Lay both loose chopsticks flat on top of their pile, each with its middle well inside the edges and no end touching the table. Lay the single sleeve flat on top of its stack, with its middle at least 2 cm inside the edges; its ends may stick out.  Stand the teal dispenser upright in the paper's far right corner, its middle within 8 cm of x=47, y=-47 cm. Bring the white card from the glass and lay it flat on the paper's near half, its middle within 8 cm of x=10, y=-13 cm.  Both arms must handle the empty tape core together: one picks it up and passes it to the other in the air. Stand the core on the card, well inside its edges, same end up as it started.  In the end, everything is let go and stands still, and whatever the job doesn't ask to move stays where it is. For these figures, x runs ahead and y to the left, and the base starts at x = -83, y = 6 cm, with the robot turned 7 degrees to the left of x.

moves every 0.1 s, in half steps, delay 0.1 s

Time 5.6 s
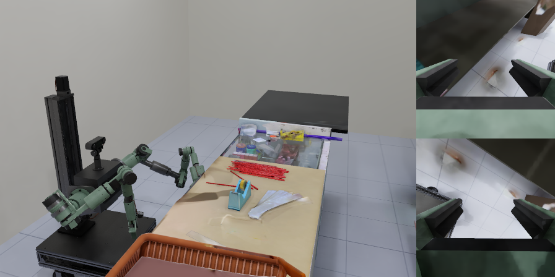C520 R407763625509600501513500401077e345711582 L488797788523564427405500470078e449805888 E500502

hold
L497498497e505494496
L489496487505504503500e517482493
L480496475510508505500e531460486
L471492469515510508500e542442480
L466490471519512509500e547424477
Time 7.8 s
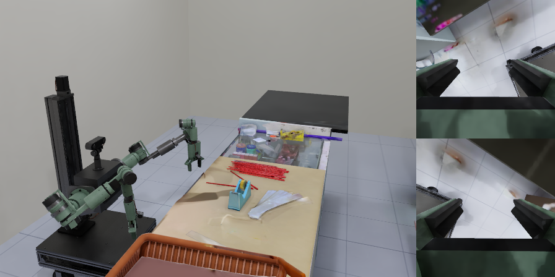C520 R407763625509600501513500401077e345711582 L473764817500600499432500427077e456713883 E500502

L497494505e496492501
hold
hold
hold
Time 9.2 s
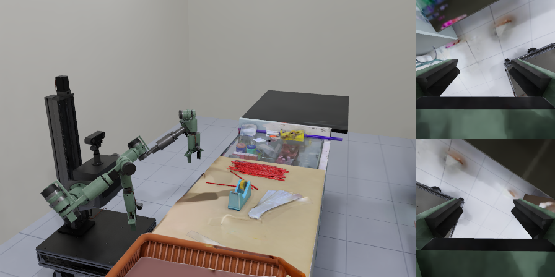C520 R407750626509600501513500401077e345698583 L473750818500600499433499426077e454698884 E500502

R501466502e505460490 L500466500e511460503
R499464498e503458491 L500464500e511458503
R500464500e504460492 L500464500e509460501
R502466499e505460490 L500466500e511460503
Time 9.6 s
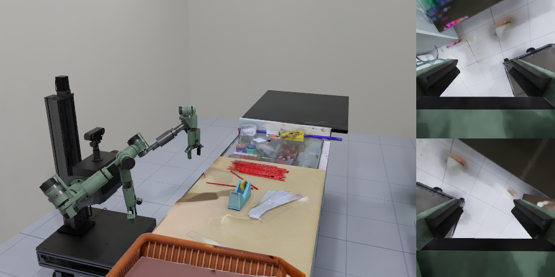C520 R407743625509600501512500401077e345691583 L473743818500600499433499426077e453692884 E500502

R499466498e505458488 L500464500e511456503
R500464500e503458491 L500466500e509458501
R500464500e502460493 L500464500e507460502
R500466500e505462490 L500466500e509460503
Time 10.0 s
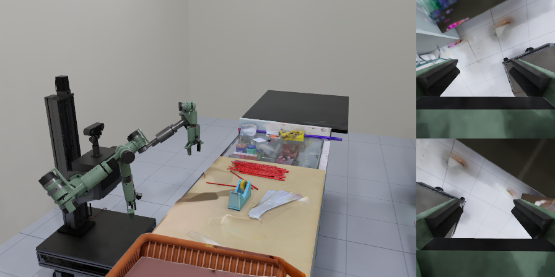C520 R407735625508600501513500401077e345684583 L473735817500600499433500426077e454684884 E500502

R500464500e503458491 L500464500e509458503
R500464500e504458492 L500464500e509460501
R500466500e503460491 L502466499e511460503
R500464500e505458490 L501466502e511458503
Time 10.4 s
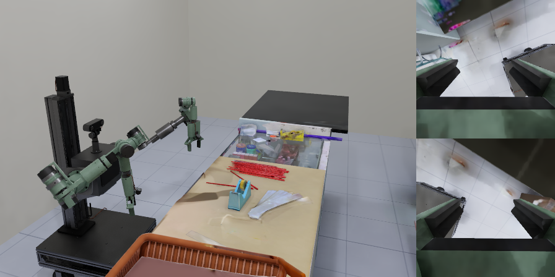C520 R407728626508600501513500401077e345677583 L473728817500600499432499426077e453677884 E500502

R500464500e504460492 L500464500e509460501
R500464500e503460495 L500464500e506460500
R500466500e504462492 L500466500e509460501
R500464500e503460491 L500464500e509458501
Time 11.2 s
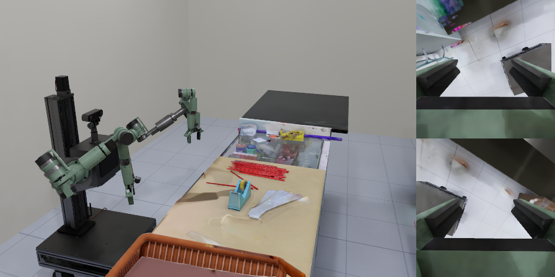C520 R407715626509600501513500401077e345663583 L473715818500600499433500426077e454663884 E500502

R500466500e505460490 L500464500e511460503
R499466498e505458490 L500464500e511458503
R501464502e504458492 L500464500e509458501
R500464500e503460495 L500464500e506460500
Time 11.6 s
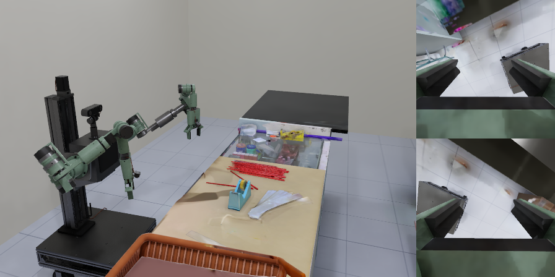C520 R407708625508600501513500401077e345656583 L473708817500600499433499426077e454656884 E500502

R500466500e504462492 L499466498e509462501
R500464500e504458492 L500466500e509458503
R501466502e505460488 L500468500e512460505
R500464500e507458487 L500464500e512458505
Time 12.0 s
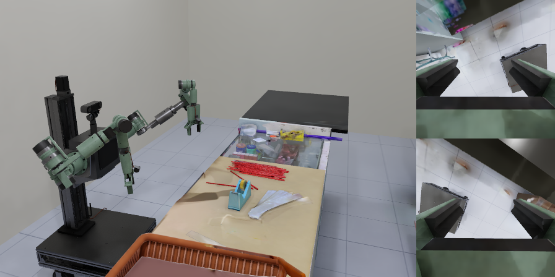C520 R407700626508600501513500401077e345649583 L473700817500600499432499426077e453649884 E500502

R500464500e505458490 L500464500e509458503
R500464500e504460492 L500464500e507460502
R500466500e505460490 L500466500e511462503
R500462500e503456491 L501464502e511458503
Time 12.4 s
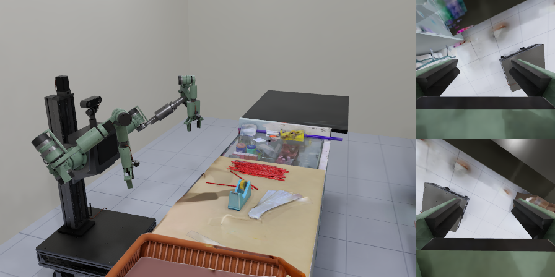C520 R407693626508600501513500401077e345642583 L473693817500600499432499426077e453642884 E500502

R500464500e504458492 L500466500e509460501
R500464500e502462493 L500464500e506460500
R501466502e506462492 L500466500e509460501
R499466498e503458491 L500464500e509458501
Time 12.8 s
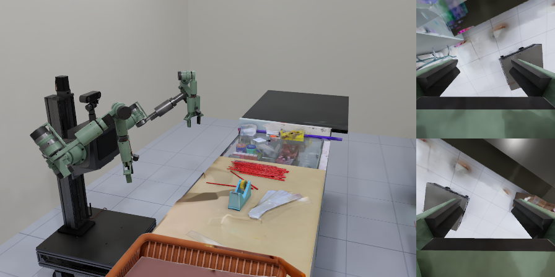C520 R407687626508600501513500401077e345635583 L473687817500600499433499426077e454636884 E500502

R499466498e502460493 L500464500e506460500
R501466502e505462490 L500468500e509460503
R500466500e505458490 L500464500e509458503
R500464500e502460493 L500464500e509460501
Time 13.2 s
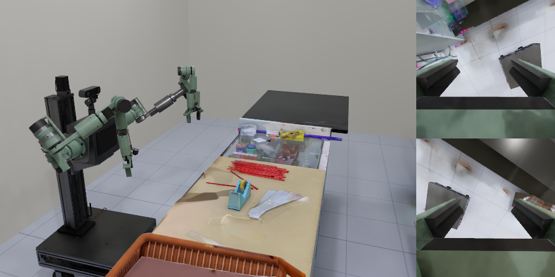C520 R407680626508600501513500401077e345628583 L473680817500600499433499426077e454628884 E500502

R500466500e505460490 L500466500e511462503
R500464500e505458490 L501464502e511458503
R500464500e504460492 L500466500e509458501
R500464500e503460495 L500464500e506460500
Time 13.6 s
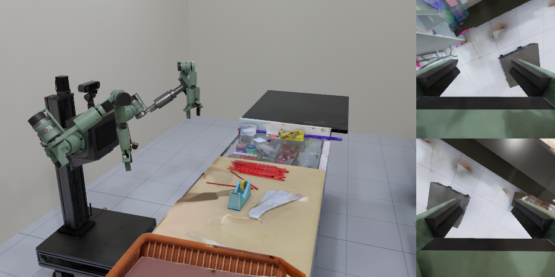C520 R407673625508600501513500401077e345621583 L473673818500600500433500426077e454621884 E500502

R500466500e503462491 L500466500e509462501
R500464500e503458491 L500464500e509458501
R503466501e505460488 L499468498e511460503
R500464500e505458488 L500464500e512456505
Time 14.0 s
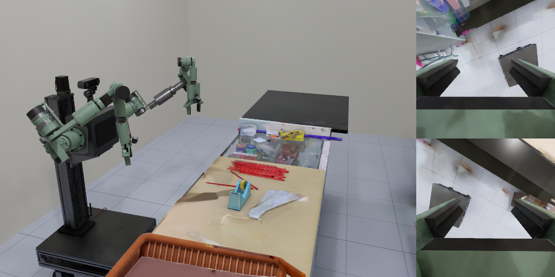C520 R407666625508600501513500401077e345615583 L473666817500600499433499426077e453615884 E500502

R500478500e503474491 L500478500e511472503
R500492500e504488492 L500492500e509488501
Re502496493 Le507496502
Re502496493 Le507496502
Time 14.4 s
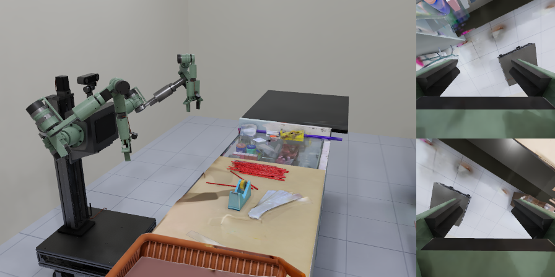C520 R407663626508600501513500401077e345611583 L473663817500600499432499426077e454612884 E500508

Re502496493 Le507496502
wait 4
E500695
E500695
E500649
E500580
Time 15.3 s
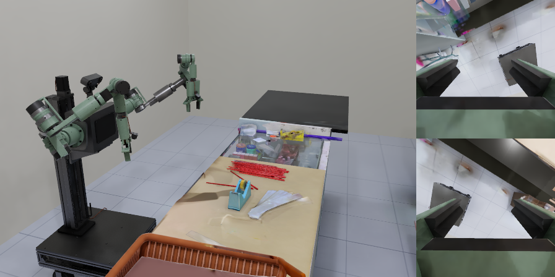C520 R407663626508600501513500401077e345611583 L473663817500600499432499426077e454612884 E500529

E500520
hold
hold
B504497501
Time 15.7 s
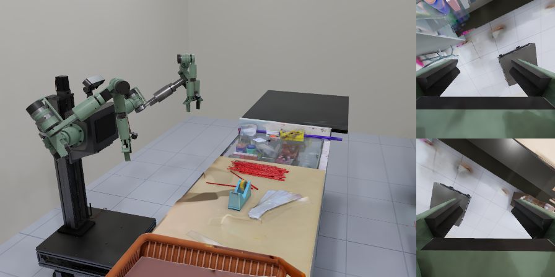C520 R407663626508600501513500401077e346611582 L473663817500600499432499426077e454612883 E500541

B509495502
B513492503
B516490503
B517490502
B517489503
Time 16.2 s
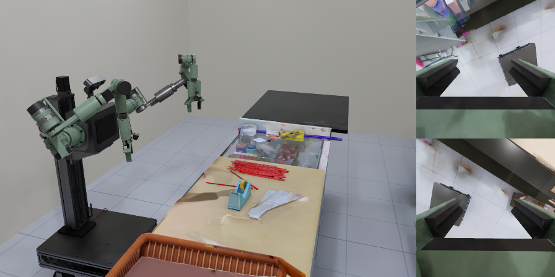C520 R410663623508600501514500401077e349611580 L475663814500600499433499426077e456612881 E500541

B517490503
B517489504
B517489504
B517489504
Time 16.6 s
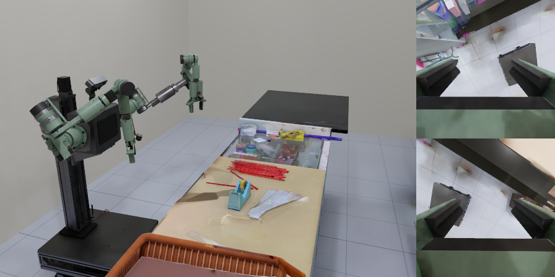C520 R414663620508600501514500401077e353611577 L478663812500600499433499426077e459612878 E500541

B517489504
B517490504
B517490504
B517490503
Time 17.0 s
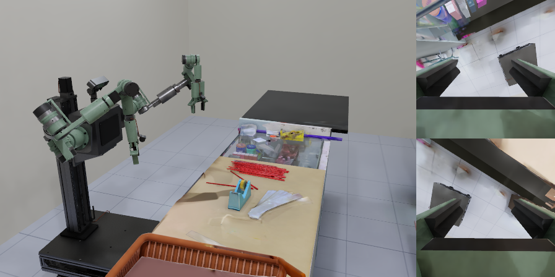C520 R418663617508600501515500401077e357611573 L481663809500600499434499425077e461612876 E500541

B517489503
B517489504
B517489504
B517489504
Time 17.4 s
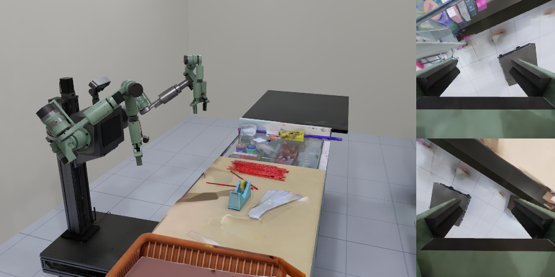C520 R423663613508600501516500401077e362611569 L485663806500600499434499425077e464612872 E500541

B517489504
B517489503
B517489504
B517490504
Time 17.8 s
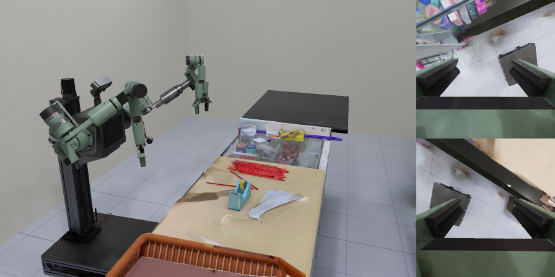C520 R427663610508600501516500401077e367611565 L488663803500600499435499424077e467612869 E500541

B517490504
B517490503
B517489504
B517489504
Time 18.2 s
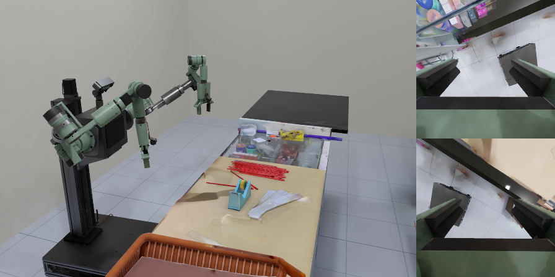C520 R431663607508600501517500401077e371611562 L490663801500600499435499424077e469612867 E500541

B517489503
B517489503
B517489504
B517490504
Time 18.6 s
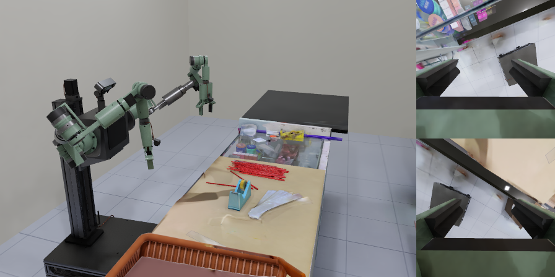C520 R435663604508600502517500402077e376611559 L493663798500600499436499424077e472612864 E500541

B517490504
B517490504
B517489504
B517489503
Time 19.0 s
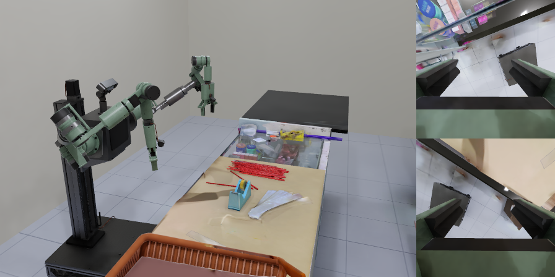C520 R441663601508600502518500402077e381611555 L497663795500600499436499423077e475612861 E500541

B517489503
B517489504
B517489504
B517489504
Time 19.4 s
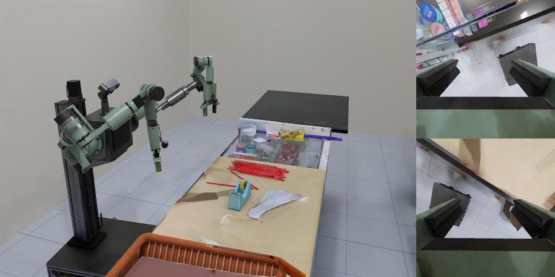C520 R444663598508600502519500402077e385611552 L500663793500600499437499423077e477612858 E500541

B517489504
B517490504
B517490503
B517490503
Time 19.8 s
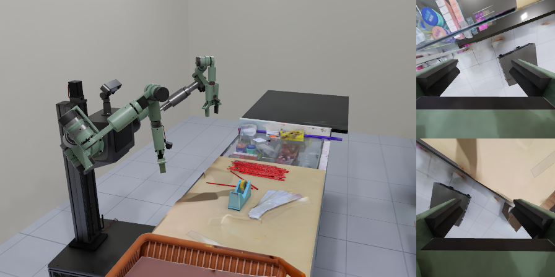C520 R449663595508600502519500402077e390611548 L503663790500600499437499422077e480612855 E500541

B517489504
B517489504
B517489504
B517489504
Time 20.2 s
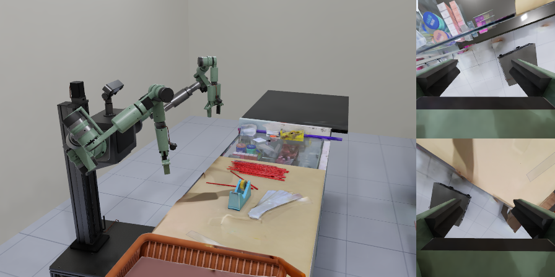C520 R454663592508600502520500402077e395611545 L506663787500600499438499422077e483612853 E500541

B517489503
B517489503
B517489504
B517489504
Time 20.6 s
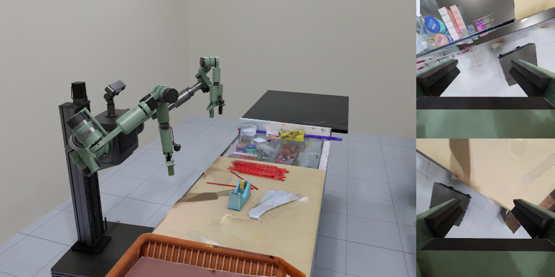C520 R458663589508600502521500402077e399611542 L509663785500600499438499421077e485612850 E500541

B517490504
B517490504
B517490503
B517489503
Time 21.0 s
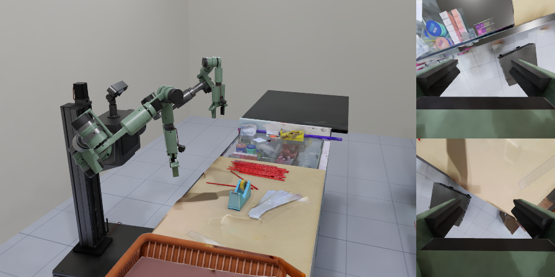C520 R462663586508600502521500402077e404611539 L512663783500600499439499421077e488612848 E500541

B517489504
B517489504
B517489504
B517489504
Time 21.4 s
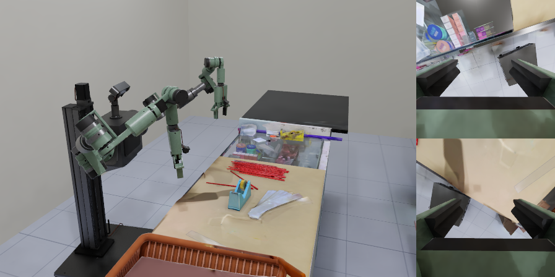C520 R467663584508600502522500402077e409611535 L515663780500600499439499421077e491612845 E500541

B517489503
B517489503
B517489504
B517489504
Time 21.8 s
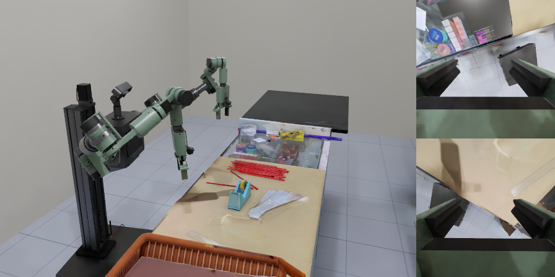C520 R471663581508600502523500403077e414611532 L519663777500600499440499420077e494612842 E500541

B517490504
B517490504
B517490504
B517489504
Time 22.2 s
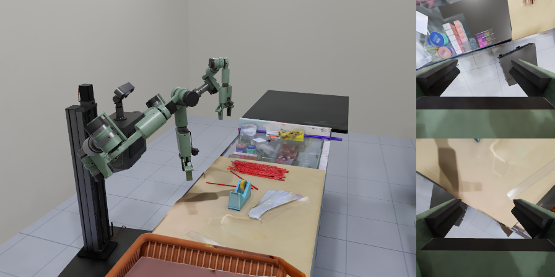C520 R476663578508600502523500403077e419611529 L522663775500600499440499420077e497612839 E500541

B517489503
B517489503
B517489503
B517489504
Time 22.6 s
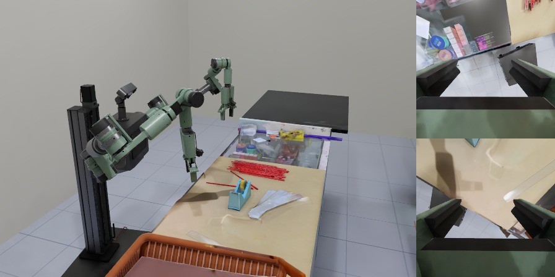C520 R480663575508600502524500403077e424611526 L525663772500600499441499419077e499612837 E500541

B517489504
B517489504
B517489504
B517489504
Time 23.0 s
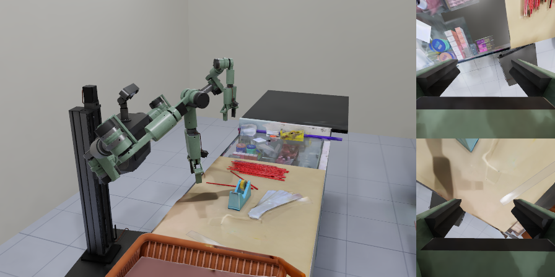C520 R485663572508600502525500403077e429611523 L529663770500600499441499419077e502612834 E500541

B517489503
B517490503
B517490504
B517490504
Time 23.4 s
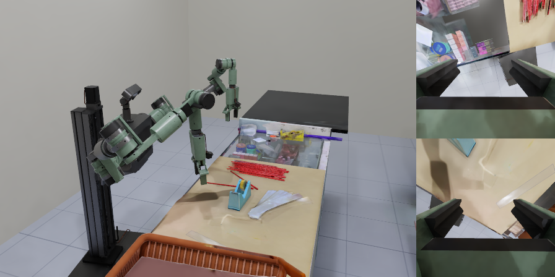C520 R490663569508600502525500403077e433611520 L532663767500600499442499419077e505612831 E500541

B517489504
B517489504
B517489504
B517489503
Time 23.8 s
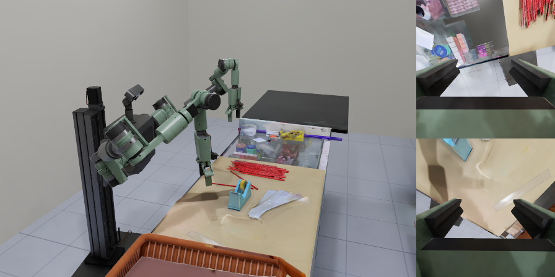C520 R494663567508600502526500403077e438611517 L535663765500600499442499418077e508612829 E500541

B517489503
B517489504
B517489504
B517489504
